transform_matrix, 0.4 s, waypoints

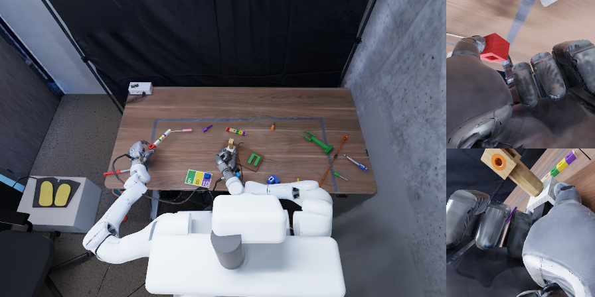R 533 26 38, 89 -45 0, -45 -89 -2, 38, tips -54 -141 240, -51 -190 240, -25 -147 137, -3 -149 133, 15 -155 126. L 531 466 86, 41 -29 -87, 57 82 0, 25, tips -71 150 226, -72 185 227, -35 153 129, -16 156 127, 5 164 120. Camera -160 41 1321, 48 2 -88, -1 -100 -2
right matrix: -0.008 -0.450 0.893 0.533 -0.014 -0.893 -0.450 0.026 1.000 -0.016 0.001 0.038; gripper: 0.038; thumb: -0.054 -0.141 0.240; index: -0.051 -0.190 0.240; middle: -0.025 -0.147 0.137; ring: -0.003 -0.149 0.133; little: 0.015 -0.155 0.126
left matrix: -0.710 0.571 0.412 0.531 0.495 0.821 -0.286 0.466 -0.501 0.001 -0.865 0.086; gripper: 0.025; thumb: -0.071 0.150 0.226; index: -0.072 0.185 0.227; middle: -0.035 0.153 0.129; ring: -0.016 0.156 0.127; little: 0.005 0.164 0.120

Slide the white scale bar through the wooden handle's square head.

right matrix: -0.001 -0.449 0.893 0.532 -0.011 -0.893 -0.449 0.026 1.000 -0.010 -0.004 0.035; gripper: 0.000
left matrix: -0.612 0.705 0.360 0.542 0.619 0.709 -0.337 0.429 -0.493 0.016 -0.870 0.099; gripper: 0.000
